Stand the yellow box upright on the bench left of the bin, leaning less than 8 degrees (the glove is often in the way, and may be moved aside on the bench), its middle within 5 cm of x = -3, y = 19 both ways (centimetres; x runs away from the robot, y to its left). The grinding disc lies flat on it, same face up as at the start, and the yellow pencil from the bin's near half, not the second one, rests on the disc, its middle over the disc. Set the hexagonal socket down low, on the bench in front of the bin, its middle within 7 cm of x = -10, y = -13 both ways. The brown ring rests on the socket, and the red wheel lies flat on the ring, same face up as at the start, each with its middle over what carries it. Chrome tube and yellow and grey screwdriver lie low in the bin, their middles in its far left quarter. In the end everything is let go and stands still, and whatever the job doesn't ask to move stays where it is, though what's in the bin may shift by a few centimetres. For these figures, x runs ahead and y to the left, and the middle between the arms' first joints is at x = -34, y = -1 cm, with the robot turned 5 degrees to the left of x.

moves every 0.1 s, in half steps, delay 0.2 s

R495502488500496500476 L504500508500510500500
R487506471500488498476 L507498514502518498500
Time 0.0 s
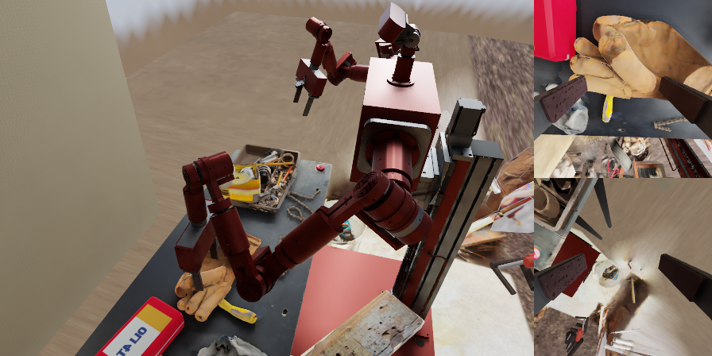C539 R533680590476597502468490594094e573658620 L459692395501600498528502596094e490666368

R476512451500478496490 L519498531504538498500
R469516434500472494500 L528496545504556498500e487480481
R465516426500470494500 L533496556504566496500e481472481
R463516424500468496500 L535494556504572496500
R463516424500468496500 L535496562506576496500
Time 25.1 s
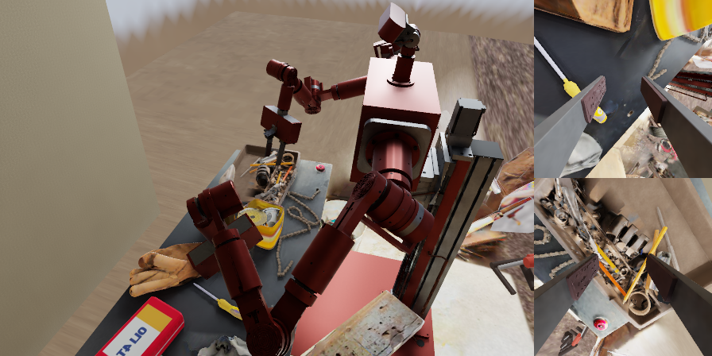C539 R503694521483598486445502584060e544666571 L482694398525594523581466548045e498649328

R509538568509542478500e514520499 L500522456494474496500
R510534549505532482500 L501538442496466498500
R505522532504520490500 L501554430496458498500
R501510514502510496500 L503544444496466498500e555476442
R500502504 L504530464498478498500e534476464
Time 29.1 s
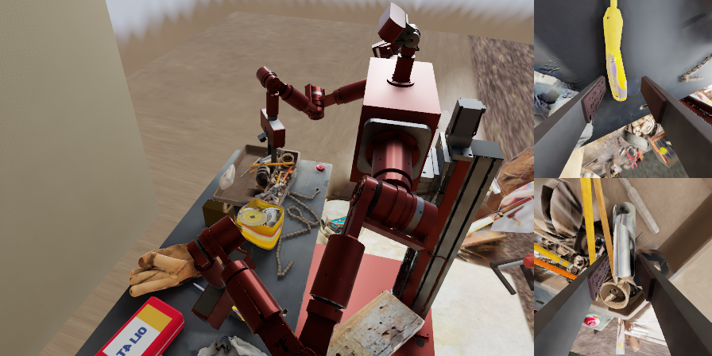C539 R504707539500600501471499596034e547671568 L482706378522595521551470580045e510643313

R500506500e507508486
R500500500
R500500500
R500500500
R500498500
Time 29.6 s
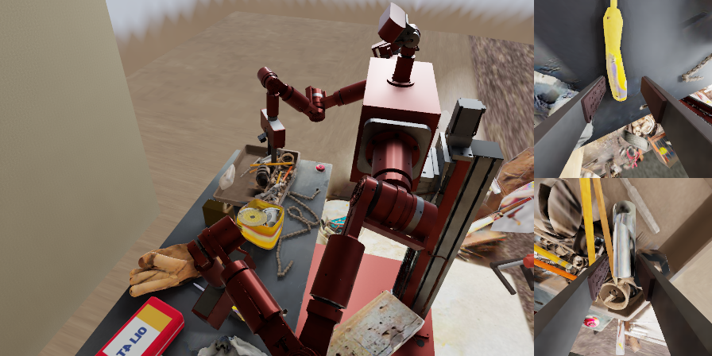C539 R504708539499600501471499596034e548672567 L482706378522595521551470580045e510643313

hold
R502500500500500500479
R500500500500500500479
R500500500500500500488
R500500500500500500489
R500502502500500500489
R500500500
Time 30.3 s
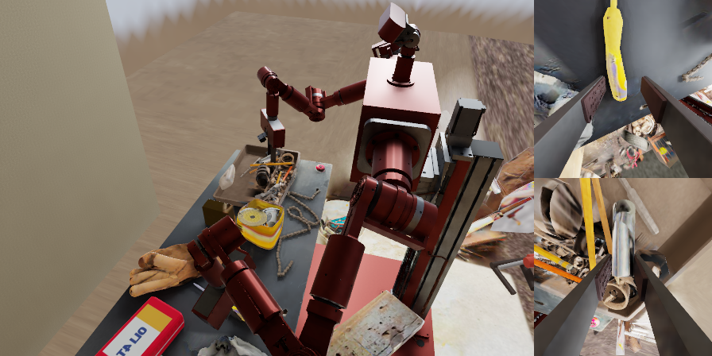C539 R503707539499600501471499596025e547671567 L482706378522595521551470580045e510643313

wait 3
R500488500
R500474500
R496454500
R492440498
R484456493498490504490
R478476489496482508490
R455488480489464516490
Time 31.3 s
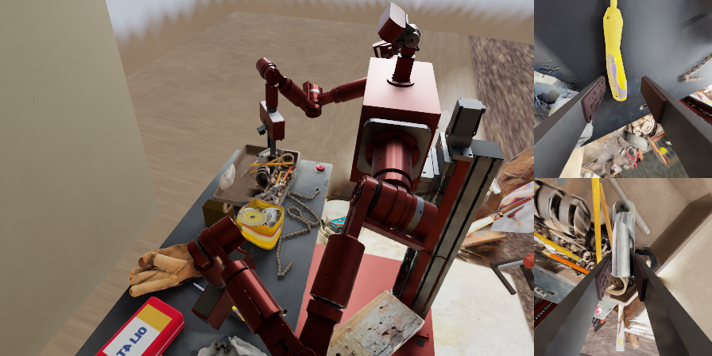C539 R503698539499600501470499595025e544666567 L482706378522595521551470580045e510643313

R433492473485448523490
R429498469483446525490
R432502465483446523490
R449504470487460517490e502504494
R465504474491472512490e503506484
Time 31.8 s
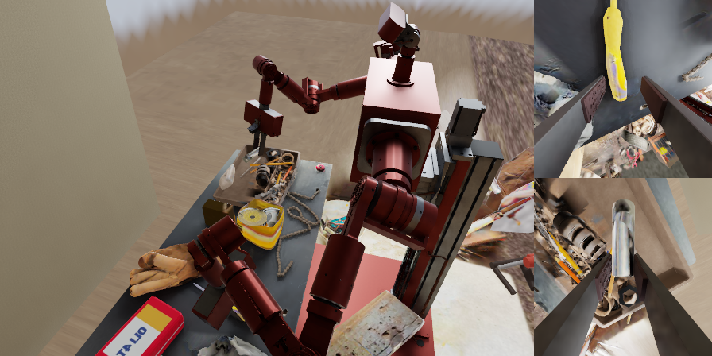C539 R488696531485598485434501575025e542664569 L482706378522595521551470580045e510643313

R464512460494474506490
R456518448494472504490
R453526428494466504490
R452534414494462504490
R465532430494470504490
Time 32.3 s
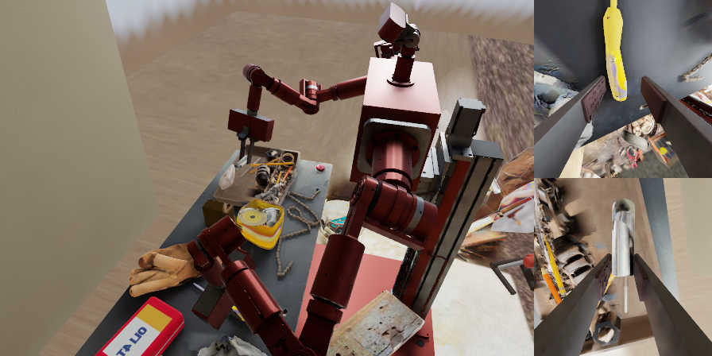C539 R477700521483595473415500552025e541662566 L482706378522595521551470580045e510643313

R476526451496480502490
R487528471498490500490
R493530482
R496528490
R498526492e509512482
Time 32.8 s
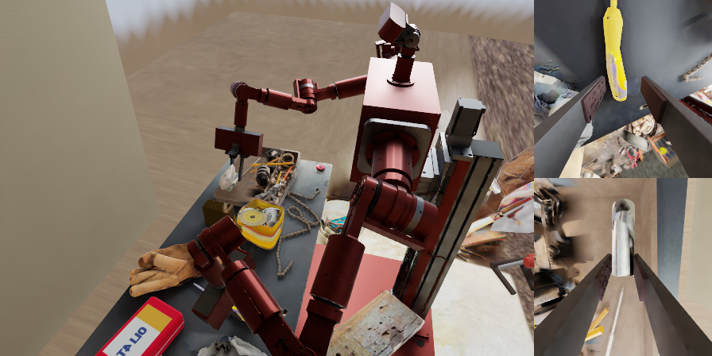C539 R470708507488593467406500534025e538657557 L482706378522595521551470580045e510643313

R498514496500500500514e507508486
R500502496500500500509
hold
hold
hold
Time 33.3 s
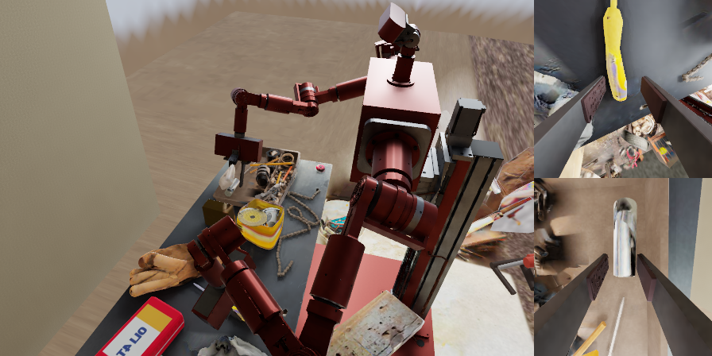C539 R470713506488594467406500533035e539659555 L482706378522595521551470580045e510643313

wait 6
R502488502
R502476504
R504450508
R508428510
R517438523504506498482
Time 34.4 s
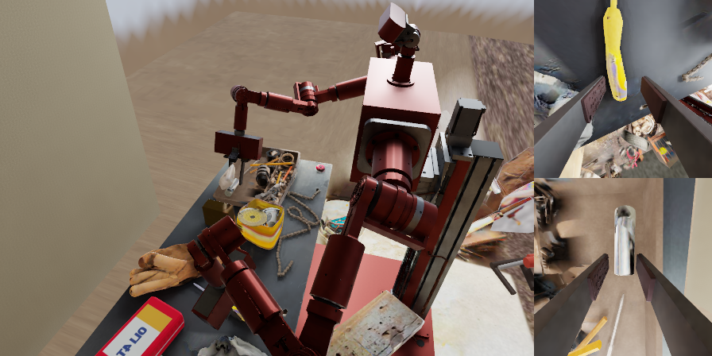C539 R470709506488594467406500533035e538658555 L482706378522595521551470580045e510643313

R526456535508510496482
R545480558514518493492
R561496577519526489500
R570506589521530485500
R574506594523532485500
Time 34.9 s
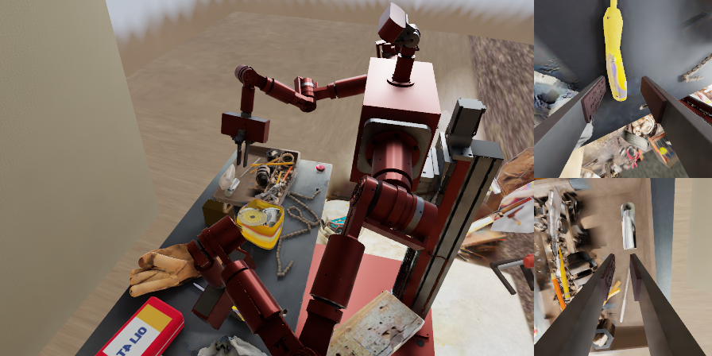C539 R478696516489596475410500543018e537657560 L482706378522595521551470580045e510643313

R572506591523532487500e519530521
R570506589521530487500e519528521
R557512569515522489500
R544520552512516493500
R534530538506508496500
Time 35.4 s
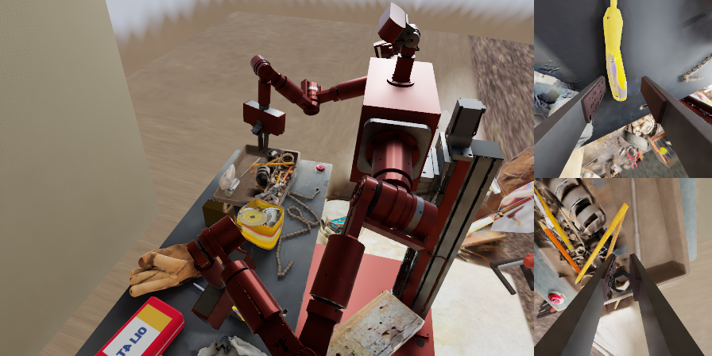C539 R496698539497600497425500567018e542664567 L482706378522595521551470580045e510643313

R529538529
R521532521
R517526515
R510514508
R502504502
